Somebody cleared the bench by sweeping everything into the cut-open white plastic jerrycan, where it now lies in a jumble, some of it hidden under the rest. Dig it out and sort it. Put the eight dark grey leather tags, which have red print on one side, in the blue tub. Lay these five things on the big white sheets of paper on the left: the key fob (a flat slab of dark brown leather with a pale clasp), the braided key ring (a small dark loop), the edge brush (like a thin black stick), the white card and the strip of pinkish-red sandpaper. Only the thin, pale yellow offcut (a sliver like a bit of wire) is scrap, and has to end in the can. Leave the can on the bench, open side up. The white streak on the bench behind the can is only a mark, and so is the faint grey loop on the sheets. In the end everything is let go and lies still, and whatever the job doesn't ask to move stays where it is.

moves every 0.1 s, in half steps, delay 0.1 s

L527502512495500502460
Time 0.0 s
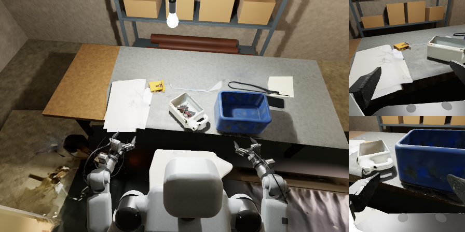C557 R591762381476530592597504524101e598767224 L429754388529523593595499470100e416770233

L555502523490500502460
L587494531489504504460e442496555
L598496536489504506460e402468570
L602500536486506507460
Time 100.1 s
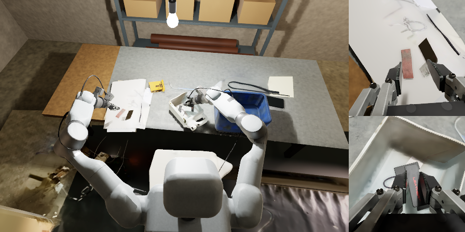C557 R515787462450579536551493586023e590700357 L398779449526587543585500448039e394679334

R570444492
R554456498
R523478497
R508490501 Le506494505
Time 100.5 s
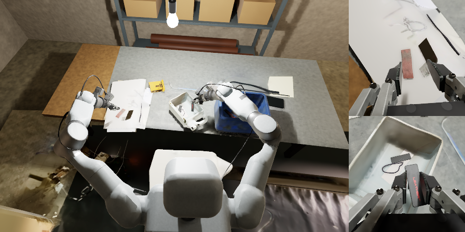C557 R527777460450579536551493586023e599693352 L398779449526587543585500448039e394679334

Le506494505
hold
hold
hold
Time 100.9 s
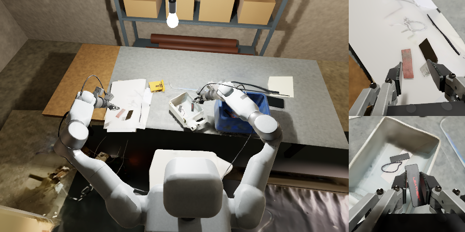C557 R528777460450579536551493586023e599693352 L397779449526587543585500448039e394678334

hold
hold
hold
hold
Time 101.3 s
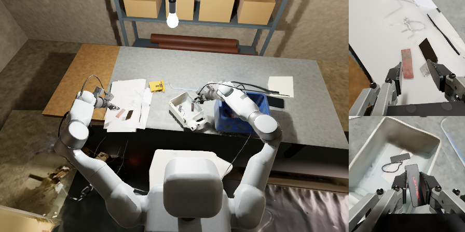C557 R528777460450579536550493586023e599693352 L397779449526587543585500448039e394678334

hold
hold
R522482499 L530500501499496502489
R544464496498500499490 L563502502499492502489
R577438495496502498490 L611502502497490501492
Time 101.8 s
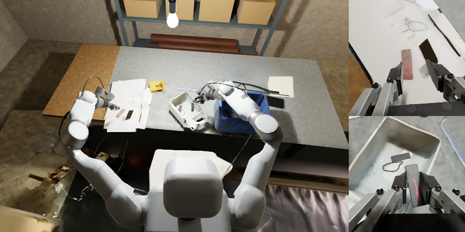C557 R530775459449579535550493586022e600691351 L400779449524587543587501450033e395677334

R593424494495504496490 L635502502497488503500
R606416498497504497490 L654502500497488503500
R607416496497504497490 L654502500497486503500
R614424495495504496490 L650504498494486504500
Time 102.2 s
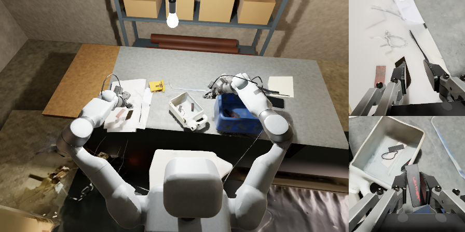C557 R547760457451581532550496586022e606684346 L425779451516588545592502461028e400671336

R617428494496504498490 L649504500494488504500
R625448495496504498490e523498484 L648506499496486505500
R632466494497504497490 L643508499496486505500
R612520496498504499490 L645508500497486503500
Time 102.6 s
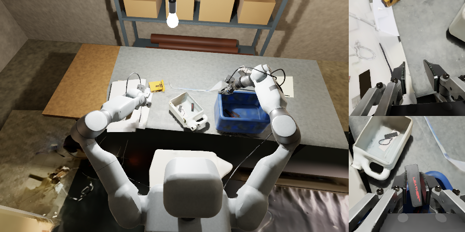C557 R571748454454584529550498586022e609681343 L454779451508590543596504473028e414669345

R598570496496504498490 L642506503497484503500
R563618491493504497490 L641504505496486505500
R535630496495504498490 L641502509497486503500e579552549
R510636493 L637502512497484503500e568572548
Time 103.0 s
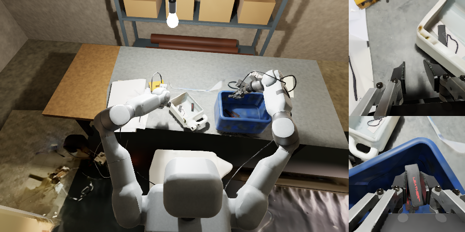C557 R587762454456585529552498585022e611689343 L482780451500591541599506485028e433670354

R504638495e501578512 L643506505495482498500
R500630496e497580512 L618502505496488498500
R499624497497502501490 L582500509500490500500e551560523
R503598499 L536502508498494499500
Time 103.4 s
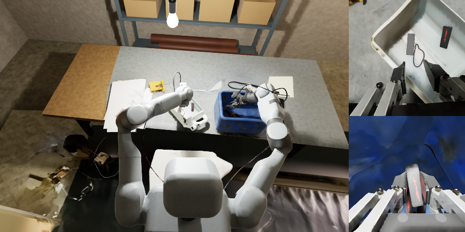C557 R588788454456585528552499585022e611702346 L506781452495592538600508495028e448681362

R498572499 L518504499
R504534502500502500514 L497498503e488522503
R504512500500502500514 L497498503e488520503
R499500502500500500512
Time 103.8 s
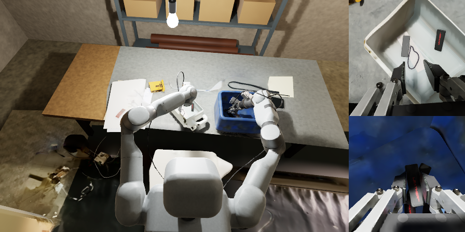C557 R588800453457586527553500585027e608710348 L510781453495592538600507496028e450687363

R499500502499500502505
hold
hold
hold
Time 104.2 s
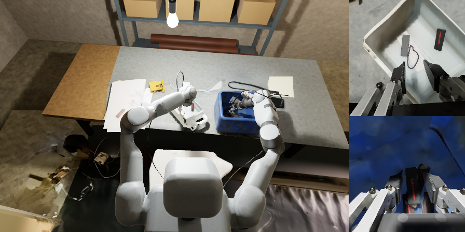C557 R588800454456586527553500585035e608711348 L510781453495593537600507496028e449688364

hold
hold
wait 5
R496468494500502500500 L498522510
R494438489500506500500 L497544521
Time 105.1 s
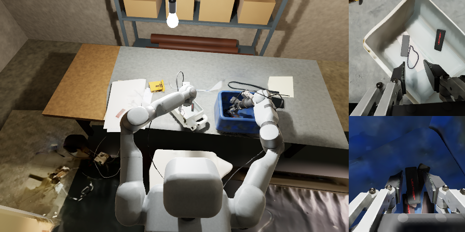C557 R588800453456586527553501585035e609709347 L510781453495593538600507496028e449690364

R490394484502508501500 L497566525e508576512
R484372477502508501500 L498574528e510592511
R478358477504508502500 L503582523
R478358475504508502500e545442444 L503578528
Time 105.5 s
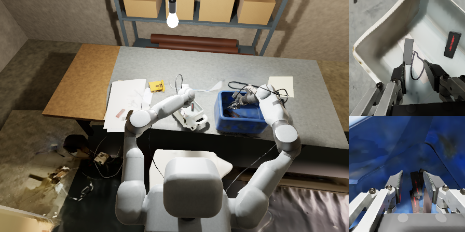C557 R587779450458586530559500580035e618696339 L508794459494592538600508496028e451702366

R480368471502510501500e540454446 L501570527
R475370473503512503500 L496566524e532558497
R473424468505518502500 L496546514e519544498
R473474462505522502500 L504532502
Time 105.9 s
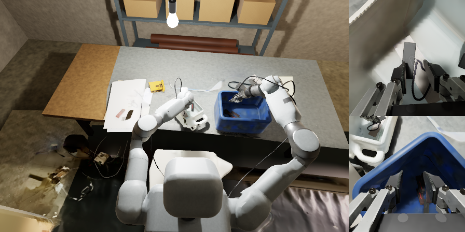C557 R584754446461585536568500574035e626686329 L507806465494592538600508496028e458712366

R480504462499510502500 L506522496
R487502481e496466489 L506522492
Re492474499 L505522489498500499471
R505502498 L503522488498500499471
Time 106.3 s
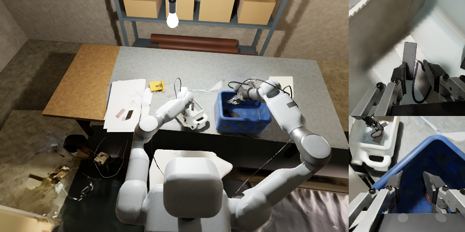C557 R581753441462584540573501569035e630683322 L508807467495592539600507497023e459714366

R503500499 L499522487497500501482
R503500499 L496518489
L496518489
L496518489
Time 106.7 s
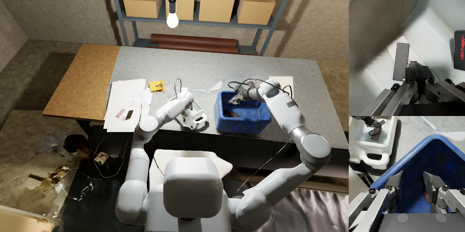C557 R581753441463584540573500569035e629682322 L509808466495592539600506498000e459714366

L496494489
L496470489
L503430484
Re487468501 L511396481
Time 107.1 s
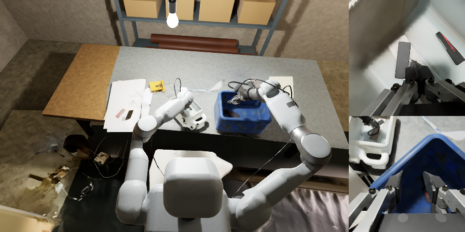C557 R581753441463584539573500569035e629681322 L507805464494593537600507498000e457711366

Re484460502 L518384475
R506502501 L521388472
R500500500 L520410476e477480498
L517432481e483496499
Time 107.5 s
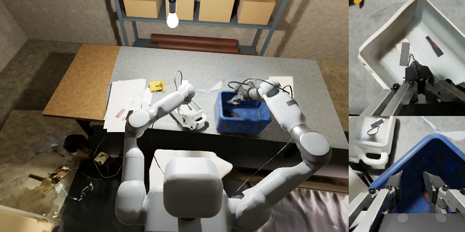C557 R581753441463584540573499569035e627677322 L508783460493592538600508498000e450701366

Re484468502 L517470486
Re484470502 L512492492
R506500501 L505498498
L505498498
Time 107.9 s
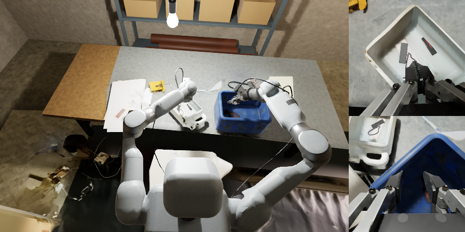C557 R581753441463584539573500569035e626674322 L510777458494592538600507498000e448701365

L503498497
L503498497
hold
R497496501
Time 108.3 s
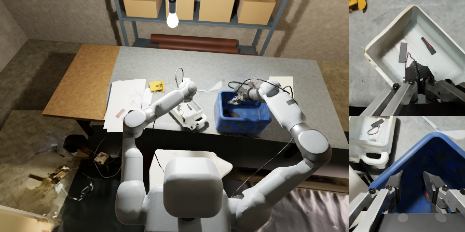C557 R581753440463584539573500569035e626674322 L510777458495592538600507497000e448701365

hold
hold
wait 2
R469500506500508500500 L474502499502502501500
R440500512498518499500 L449502497
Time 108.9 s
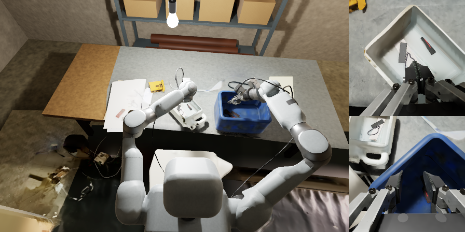C557 R581753441464584541574500567035e625673323 L510777457495592538600507497000e446700365

R391502512496522498500 L410502494503502497500
R369504517496528498500e431444541 L391502492506504496500
R362516514496528498500 L377504490506506496500
R374526517497526497500 L381506486506506496500
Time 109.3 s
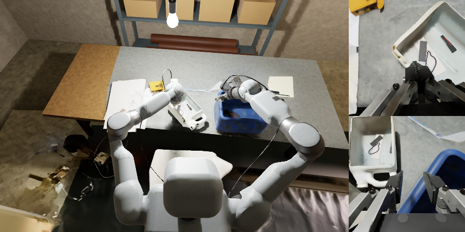C557 R560752446472584546586501550035e616668329 L491777457497591541600505496000e428700361

R377552514496524498500 L379506485505506498500
R374568515496522500500 L379506485505506498500
R380578513496522500500e400514571 L379504485506504496500
R385576520496522500500e398530570 L377506486504504495500
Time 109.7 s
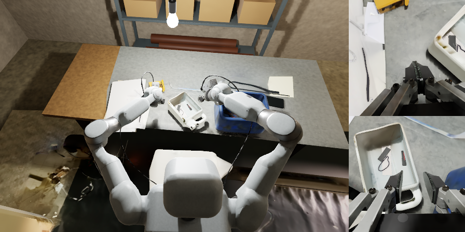C557 R535762450482585549594501533035e599668342 L466777455502589546600502492000e407700350

R391572523496522498500 L381506486503504497500e435456440
R391570523497522501500 L380504489504504500500
R411554517497518501500e441582548 L407504491
R436540515500514500500e468588536 L432506491502500501500
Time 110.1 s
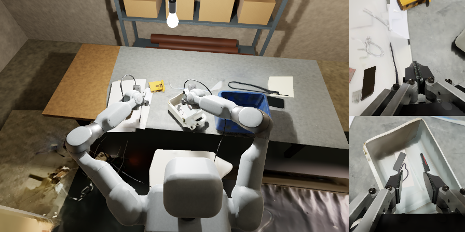C557 R512776454491587549598501518035e580675354 L443778453506587549599500489000e393695339

R466522511498508504500 L469502497
R484508502 L488504497e496490494
R502498505 Le502490501
R503500503
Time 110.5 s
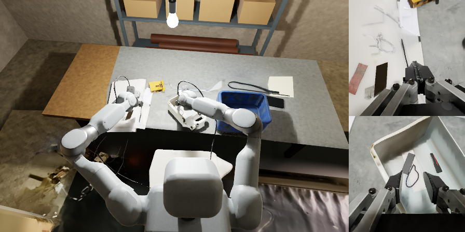C557 R506780455492587549599501513035e576685358 L436778453505586550599500489000e390693335

hold
L503502499
hold
hold
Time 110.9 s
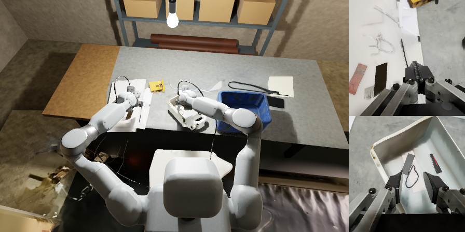C557 R506780455492587549599501513035e576685358 L437778453505587550599500489000e391693335

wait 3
R499522513
R495544526
R492566536e481578518
R490574542e475590517
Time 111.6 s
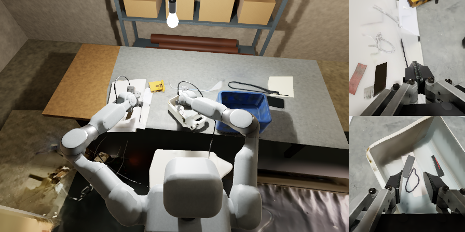C557 R506785459492587549599501513035e573690360 L437778453505587550599500489000e391693335

R488578541499500502500
R488574541
R497568540
R501566538
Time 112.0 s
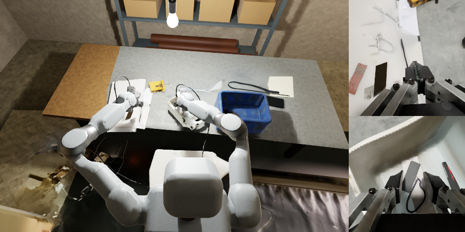C557 R503800467491587549599502515035e566705362 L437778453505587550599500489000e391693335

R502548525e470552499
R503532512e486538498
R498516504
R496506500
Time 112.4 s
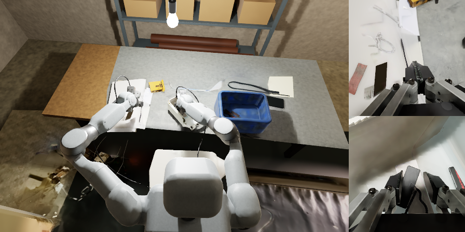C557 R504809472492587549599501514035e560714362 L437778453505587550599500489000e391693335

R495506498499498502464
R495506498499498502464
R497506497498500499475
R498506495498500499477
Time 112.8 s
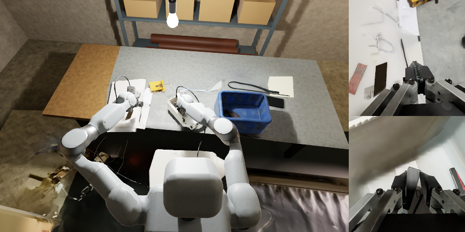C557 R503809472491586550599502514023e560714362 L437778453505587550599500489000e391693335

R498506495500500500477
R498506495500500500477
R501502494
R504498495
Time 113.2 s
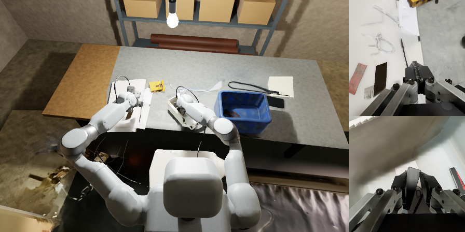C557 R503809472491586550599502514023e561714362 L437778453505587550599500489000e391693335

R518498495
R531498494
R539498496
R542498495
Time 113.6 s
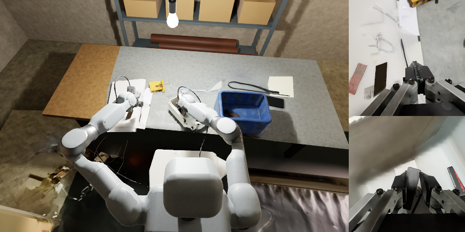C557 R507809471491587549599503514023e564713362 L437778453505587550599500489000e391693335

R526484496
R512470499
R495442496
R492422494
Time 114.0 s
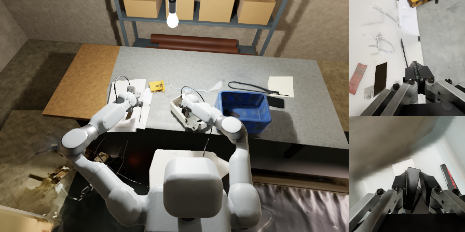C557 R511806469492587548599502514022e570710362 L437778453505587550599500489000e391693335

R508404482
R521398468
R548408462
R560422459e594456468
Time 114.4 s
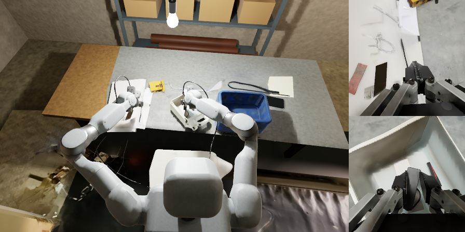C557 R516790464492587549599502513022e580700359 L437778453505587550599500489000e391693335

R576440458e594464462
R575448460
R560460470
R546470477
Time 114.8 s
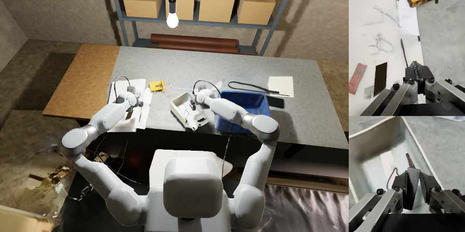C557 R531780456492587549599502513022e597693353 L437778453505587550599500489000e391693335

R518480489
R505486498e502484495
R498490504e496486500
R498490505
